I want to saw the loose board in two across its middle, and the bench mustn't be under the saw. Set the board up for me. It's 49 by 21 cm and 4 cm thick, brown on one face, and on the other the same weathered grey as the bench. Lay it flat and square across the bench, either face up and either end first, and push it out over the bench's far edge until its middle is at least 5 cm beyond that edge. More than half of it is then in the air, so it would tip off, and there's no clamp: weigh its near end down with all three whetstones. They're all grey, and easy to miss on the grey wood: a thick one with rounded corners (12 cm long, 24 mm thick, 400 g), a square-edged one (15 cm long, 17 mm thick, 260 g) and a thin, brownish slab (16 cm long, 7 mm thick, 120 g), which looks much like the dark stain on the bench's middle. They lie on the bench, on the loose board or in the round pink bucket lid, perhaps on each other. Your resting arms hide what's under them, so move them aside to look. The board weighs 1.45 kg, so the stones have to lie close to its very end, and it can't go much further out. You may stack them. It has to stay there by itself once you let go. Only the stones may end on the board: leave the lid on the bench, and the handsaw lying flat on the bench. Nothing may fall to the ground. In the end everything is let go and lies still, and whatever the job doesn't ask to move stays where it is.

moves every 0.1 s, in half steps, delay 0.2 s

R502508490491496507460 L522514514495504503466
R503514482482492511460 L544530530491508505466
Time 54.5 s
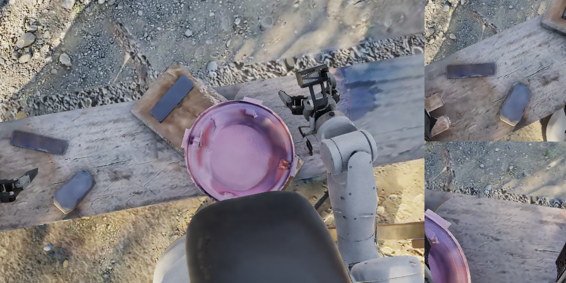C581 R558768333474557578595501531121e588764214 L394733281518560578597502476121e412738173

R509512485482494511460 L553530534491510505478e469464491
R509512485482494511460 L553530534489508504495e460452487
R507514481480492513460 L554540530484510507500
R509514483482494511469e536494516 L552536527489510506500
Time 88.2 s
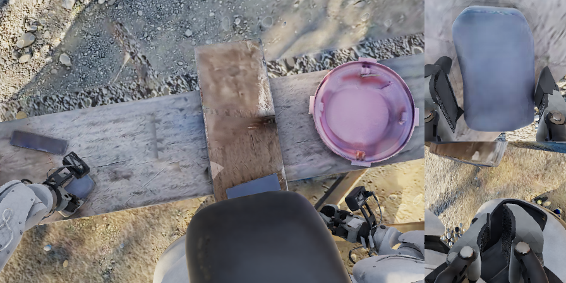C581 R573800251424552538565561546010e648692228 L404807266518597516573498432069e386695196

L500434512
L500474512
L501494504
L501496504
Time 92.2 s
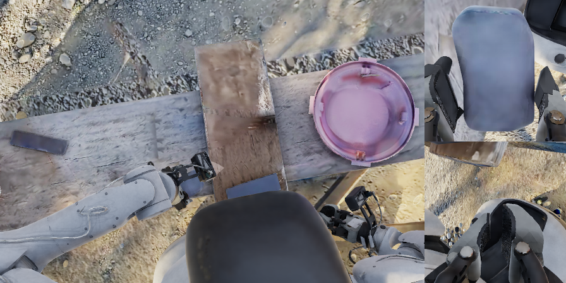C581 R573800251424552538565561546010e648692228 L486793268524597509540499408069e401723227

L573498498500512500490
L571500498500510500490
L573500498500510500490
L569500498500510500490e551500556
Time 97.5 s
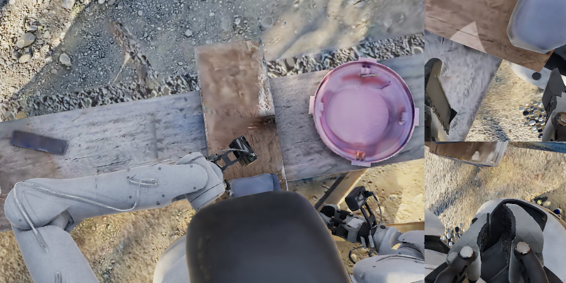C581 R573800251424552538565561546010e648692228 L505788273519598508557495418083e416716250

L447498511498476502500
L449496512498476500500
L439498510496470499500
L447498511496476501500
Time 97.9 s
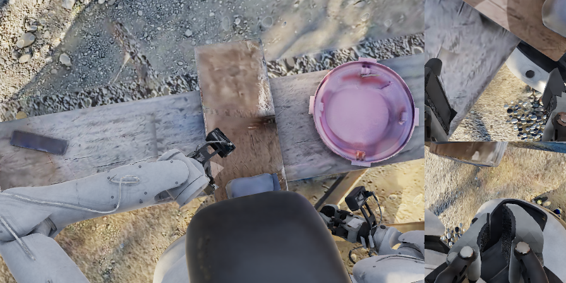C581 R573800251424552538565561546010e648692228 L494787275517598510571495430083e409713245

L450498510496476501500e472482475
L437498513496470499500
L445498513498476500500
L447496511498476500500
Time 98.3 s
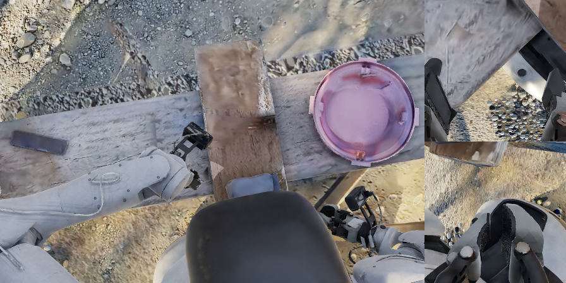C581 R573800251424552538565561546010e648692228 L481787278514599509584493446083e403711239

L439498512496470499500
L447498511498476500500
L447498511496476499500
L439498512496470499500
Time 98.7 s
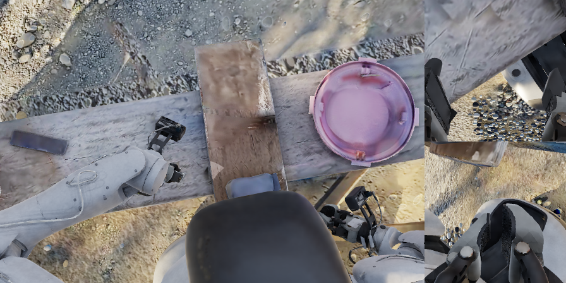C581 R573800251424552538565561546010e648692228 L470787280513599510592492461083e397708232

L445500515498474500500
L447500511496474499500
L437498513496470499500
L445498513498476500500
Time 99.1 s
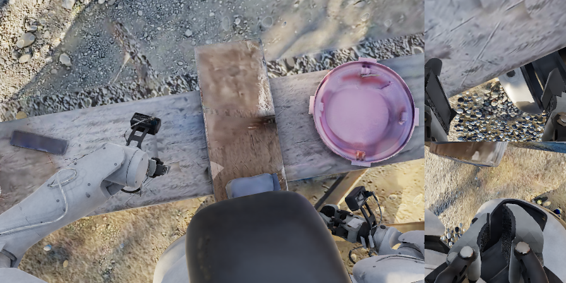C581 R573800251424552538565561546010e648692228 L458787282511599509598491482083e393706226

L447498511496474499500
L439498514496468497500
L445498513498476498500
L445500511498476500500
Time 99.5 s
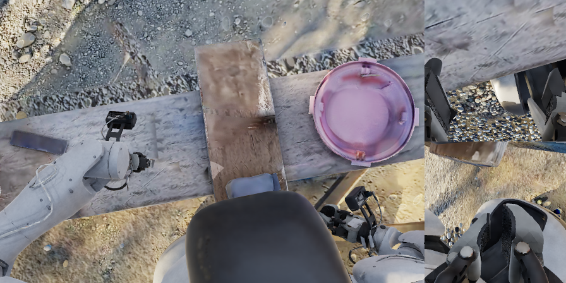C581 R573800251424552538565561546010e648692228 L448786285511599509599489500083e391705222

L439500514496470497500
L445498513498474498500
L445498513498474498500
L437500511496470497500
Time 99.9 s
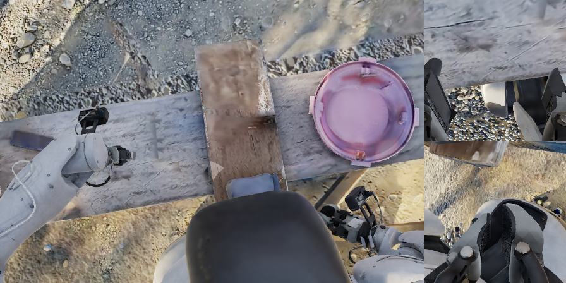C581 R573800251424552538565561546010e648692228 L437786287510599509598488518083e390703217

L445500511496476499500
L447498511498476498500e498506486
L439498514497470495500e499506484
L445500511498474498500
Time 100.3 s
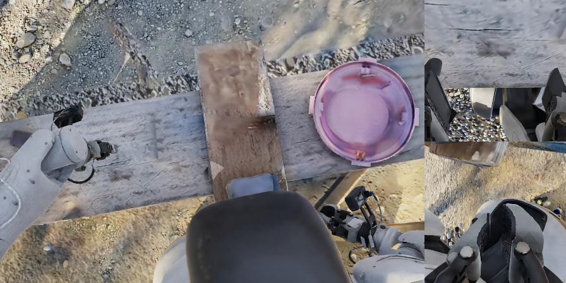C581 R573800251424552538565561546010e648692228 L427786289510599509593487534083e389703214

L447498511498474498500
L439498512497470495500
L445498511498474498500
L445498513498474498500
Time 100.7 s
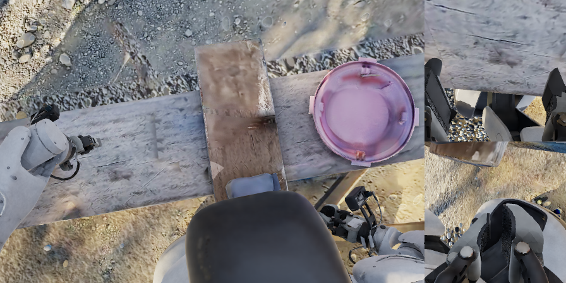C581 R573800251424552538565561546010e648692228 L414786292511599509584486553083e388703212

L439498514499470496500
L447498511500476498500
L447500511500476498500
L439500514499470496500
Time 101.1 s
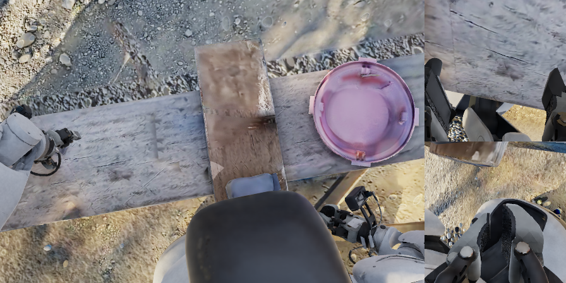C581 R573800251424552538565561546010e648692228 L403786294511599510572485567083e388703212

L447500513499474496500
L451498514499476496500
L442498516499470496500
L451496514501476496500
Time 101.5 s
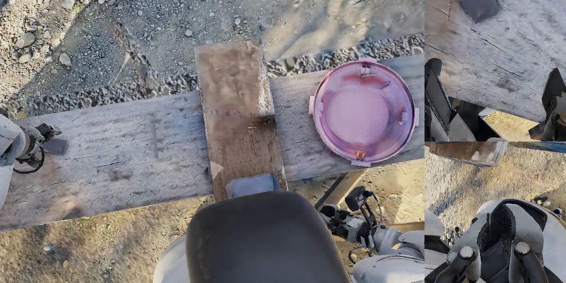C581 R573800251424552538565561546010e648692228 L393786296511599511558484580083e389703213

L451496516503476496500
L440496518501470496500
L449496515501476496500
L453502516501476496500
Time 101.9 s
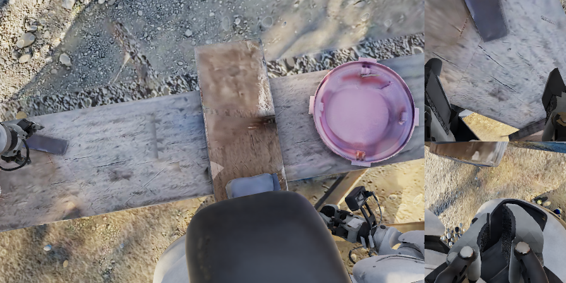C581 R573800251424552538565561546010e648692228 L380786298511599513541484590083e390705216

L448508517501472496500
L453508514501474496500
L474518512503486496500
L490526508502494498500
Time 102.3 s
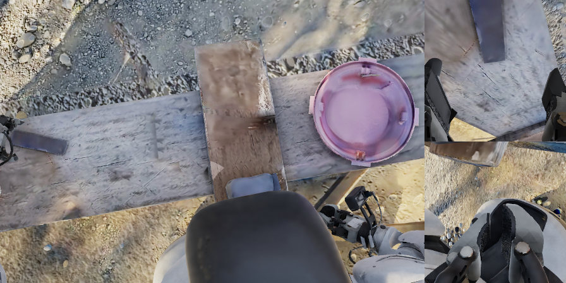C581 R573800251424552538565561546010e648692228 L369788301511598515523483596083e391707220

L497530504
L500526502
L500520502500498498500
L500516502
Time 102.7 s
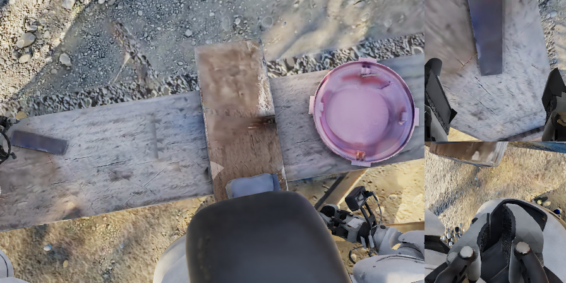C581 R573800251424552538565561546010e648692228 L368793302511598516521482596083e393709223

L500512502
L500512502
L500512502500498500500
L502512502
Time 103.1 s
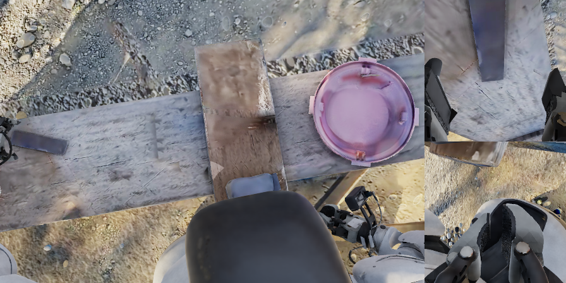C581 R573800251424552538565561546010e648692228 L368795302511598516520482596083e394710224

L502510502
L502506502
L502502502
L504500503
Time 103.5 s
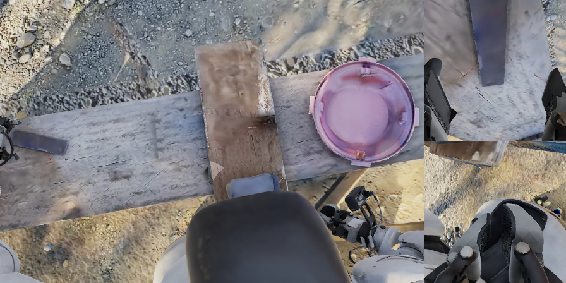C581 R573800251424552538565561546010e648692228 L367797302511598516519482597083e394711225

L504500503
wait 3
L518526503492498511500
L532550502484498524500
L548564504482502523500
L542566501484500524500
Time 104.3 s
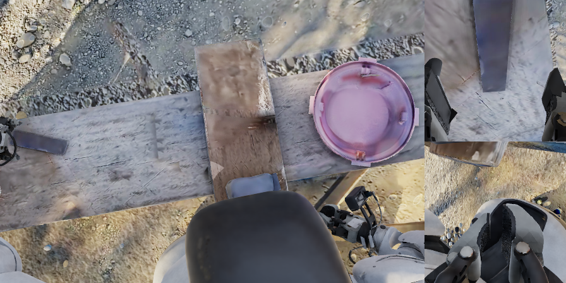C581 R573800251424552538565561546010e648692228 L369802302502599510518489598083e396713227

L524558500489500514500
L511546498495502507500
L498528500
L500522498
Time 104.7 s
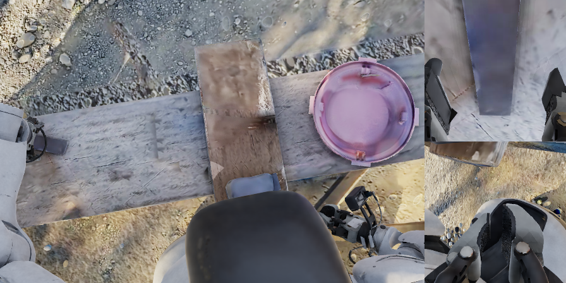C581 R573800251424552538565561546010e648692228 L375814302490599503519499598083e400717231

L500510500500500498460
L498504498498500500460
L498500498498500500460
L502502500500502500460
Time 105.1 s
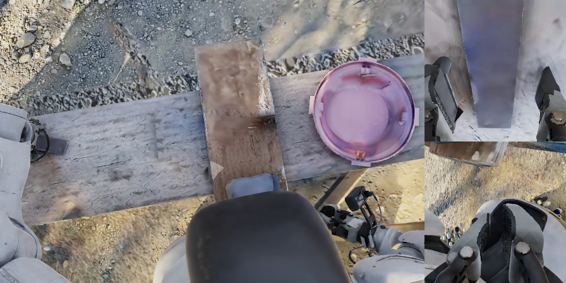C581 R573800251424552538565561546010e648692228 L374816302491600503519499598052e402718233

L504498501500502500460
L500498498500500500460
L500498498500500500460
L496486497
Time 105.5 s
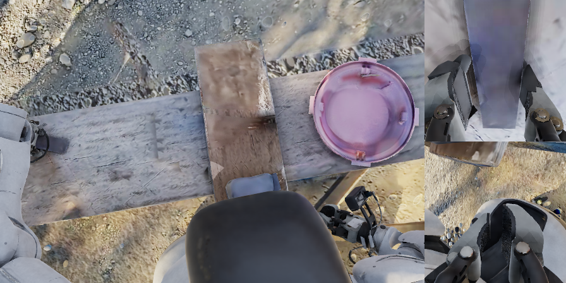C581 R573800251424552538565561546010e648692228 L375816302491600503520499598041e401718232

L498474500
L497430504515500496490
L499392508529502495490
L492376501533502496490
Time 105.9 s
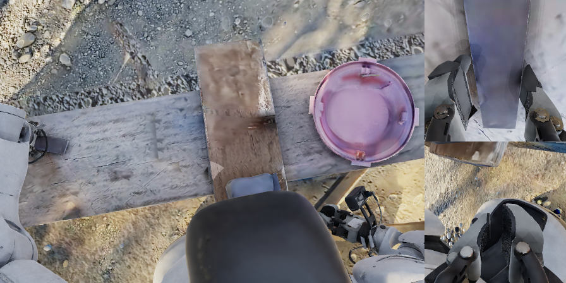C581 R573800251424552538565561546010e648692228 L376810302492600506520496598041e398714227

L498380498532504493490
L500428500519504495490
L496476497506502501490
hold
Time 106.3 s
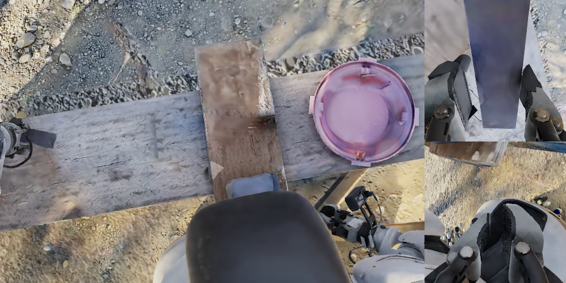C581 R573800251424552538565561546010e648692228 L375789303496596526521475595041e389706213

hold
L498498502
L498498502
hold
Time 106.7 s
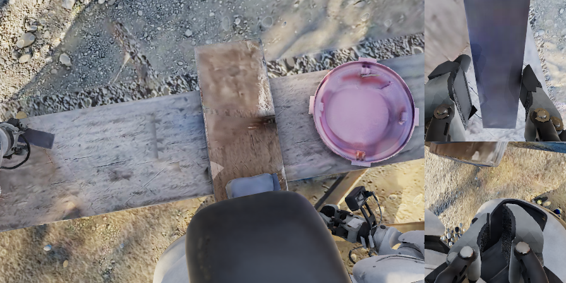C581 R573800251424552538565561546010e648692228 L375789302496597526522476595041e388704211

L527498495500514500490
L557498488498528502490
L551500487498524500490
L551498488498524500490
L559496486497530504490
L552498491498524502490
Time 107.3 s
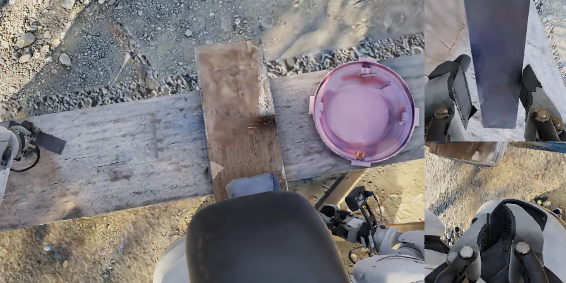C581 R573800251424552538565561546010e648692228 L385789300500597525537477590041e388703209

L551498488498524500490
L559496486500530502490
L552498491500524500490
L551498488498524500490
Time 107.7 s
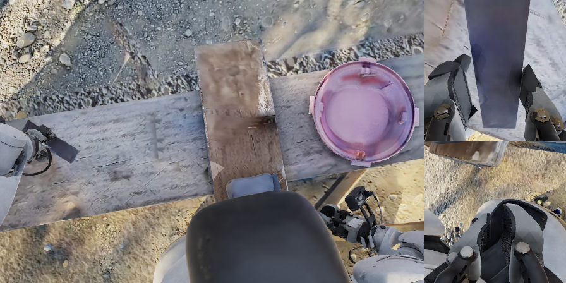C581 R573800251424552538565561546010e648692228 L398789297504597523557478580041e387702208

L559498486497530504490
L552498491498524502490
L554498491500524500490
L563496489500530502490
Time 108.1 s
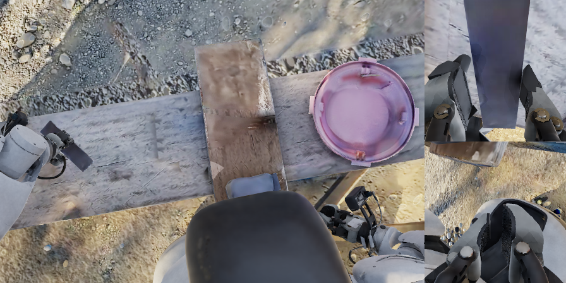C581 R573800251424552538565561546010e648692228 L407789295506598521568480570041e387701208

L553498487498524500490
L552498491498524502490
L563498489499530504490
L556498491500524500490
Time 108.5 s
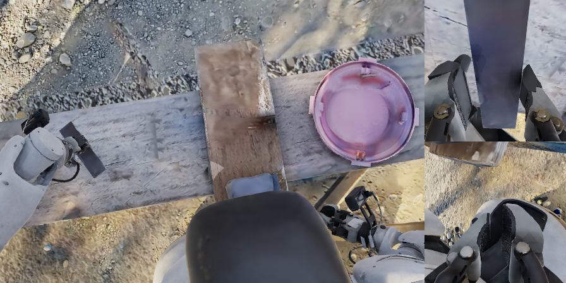C581 R573800251424552538565561546010e648692228 L416788292508598519580482557041e388701210

L553498489498524500490
L561498486500532502490
L557498490500526500490
L553498489500524502490
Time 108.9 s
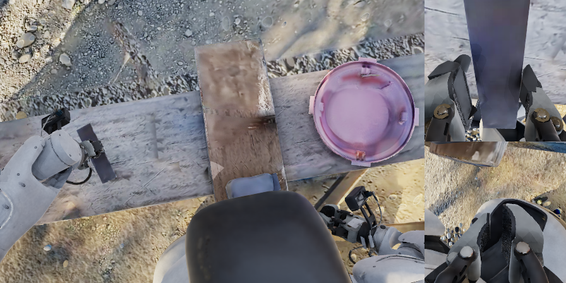C581 R573800251424552538565561546010e648692228 L429788290511598516590483540041e388702212

L563498489499530504490
L557498490498524500490
L555498489500524500490
L561498488501530504490
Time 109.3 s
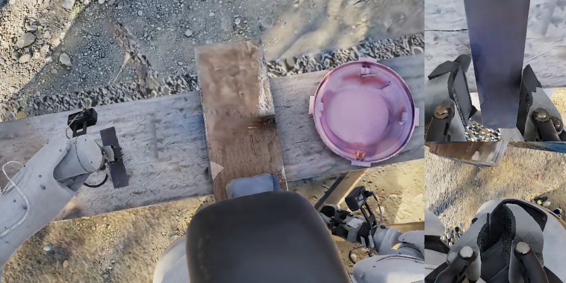C581 R573800251424552538565561546010e648692228 L439788287513598513596485524041e389703216

L555498487500526502490
L555496489500526502490
L563498487500530502490
L555498489500524500490
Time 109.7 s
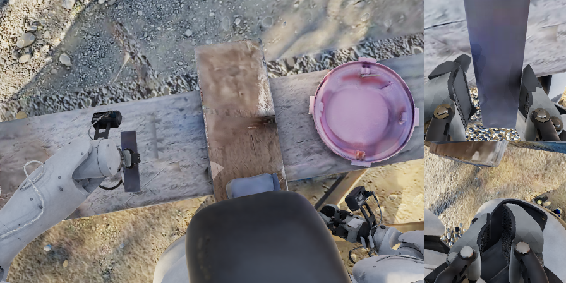C581 R573800251424552538565561546010e648692228 L449788285512599511599487506041e391705221

L551498488500524502490
L561498486501532504490
L557498488500526500490
L553498489500524500490
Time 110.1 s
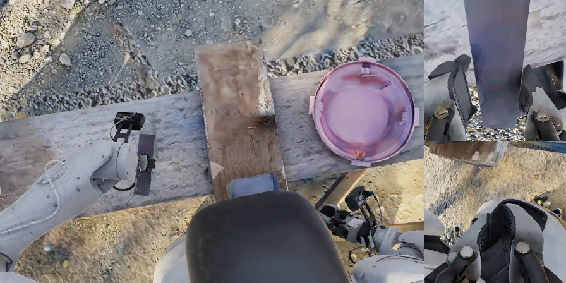C581 R573800251424552538565561546010e648692228 L461788282512599509598489486041e394706227

L561498488501530504490
L553498489502524502490
L553498489502526502490
L561498486502532502490
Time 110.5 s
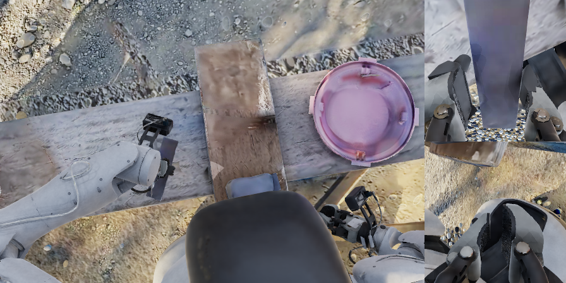C581 R573800251424552538565561546010e648692228 L472788280513599507595490469041e399708235

L553498489500524502490
L551498488502524502490
L561498488502530502490
L551498488502524502490
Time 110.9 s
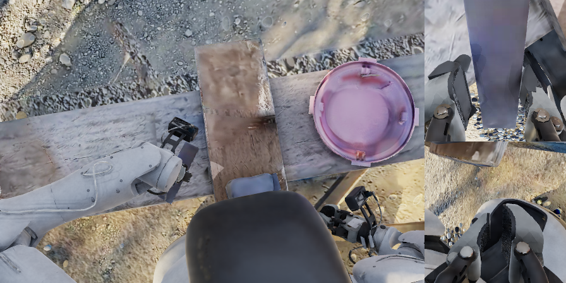C581 R573800251424552538565561546010e648692228 L482788278512599505588492452041e404709242

L548498490502524502490
L559500488502530502490
L550500490502524502490
L550500490502524502490
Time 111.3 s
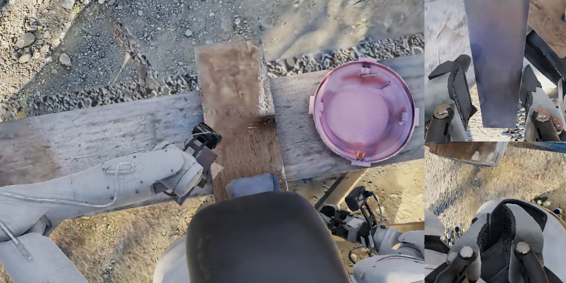C581 R573800251424552538565561546010e648692228 L493788275512599503576493435041e412710250

L561500488502530502490
L550498490502524500490e544482536
L548498490504524503490e546478536
L556498491505530505490
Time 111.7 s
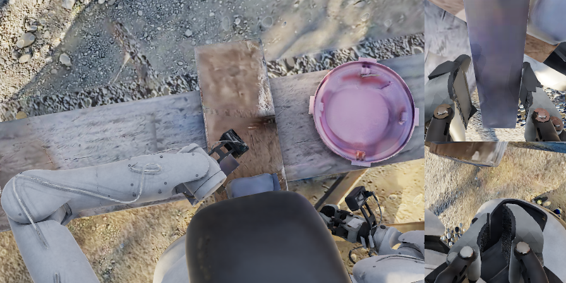C581 R573800251424552538565561546010e648692228 L504788272512599502564494423041e421710257

L548498490502524502490
L548500492502524500490
L559500488504530503490
L551498488502524502490e554478526
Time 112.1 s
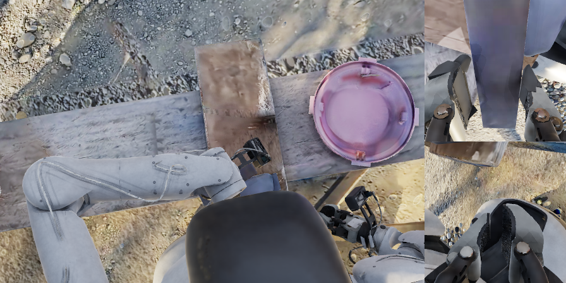C581 R573800251424552538565561546010e648692228 L514788271511599502549496413041e431707263

L548502490502524502490e555476522
L558506494506530503490
L550504490504522501490
L527522497502510500490
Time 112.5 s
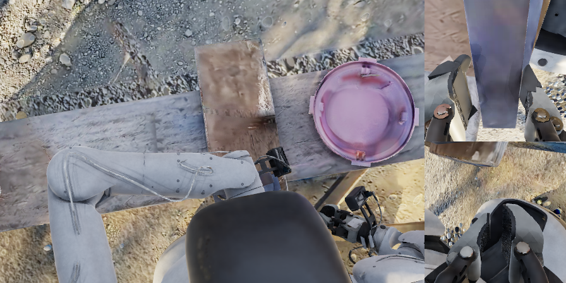C581 R573800251424552538565561546010e648692228 L526788268510600501530498405041e442705266

L514542500502508500490
L507540495e518508501
L501528496e512502500
L498512502500500502536
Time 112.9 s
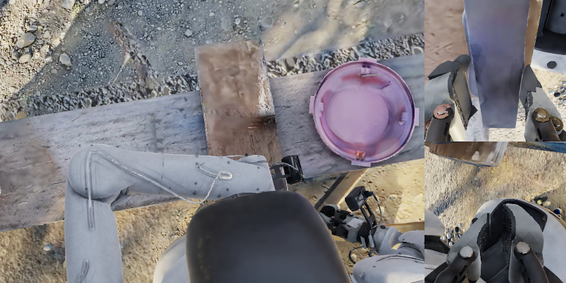C581 R573800251424552538565561546010e648692228 L530794267510599502523499403041e448707267

L500504502500500502536
L500500500500500500532
L500500500500500500512
hold
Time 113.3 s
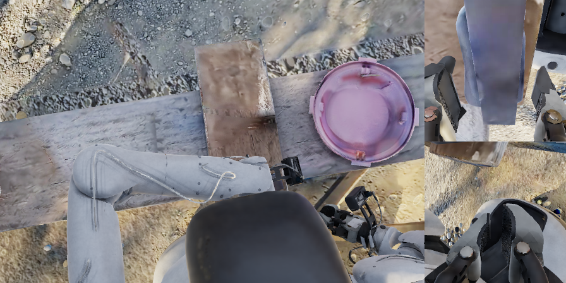C581 R573800251424552538565561546010e648692228 L530795267510600502523499403074e449707268

hold
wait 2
L500464500
L500428500
L501444504
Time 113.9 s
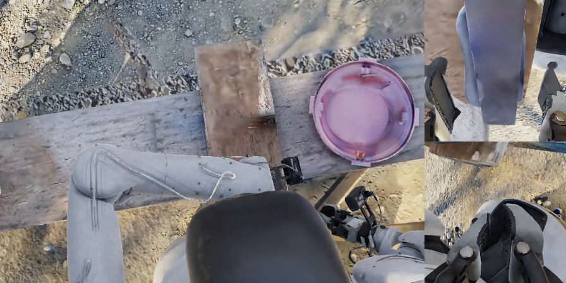C581 R573800251424552538565561546010e648692228 L530793267509600501523499403075e449706268

L501480504
hold
hold
hold
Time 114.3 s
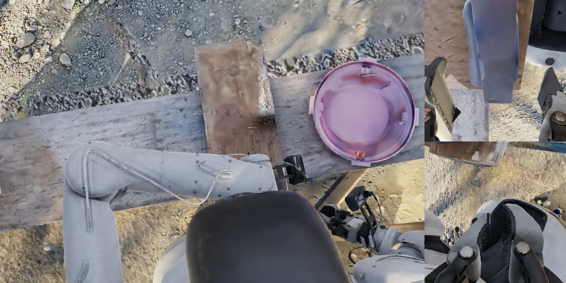C581 R573800251424552538565561546010e648692228 L530786267510599502523499403075e445702268

R486502498511494496500 L469500503500496498500
R472506497519488493500 L438498506503492494500
R465504494517486495500 L430500508503492494500
R464504496517486495500 L432498505503494494500
R464504498519486493500 L430498504503492494500
R466504498519486495500 L432498505501492494500
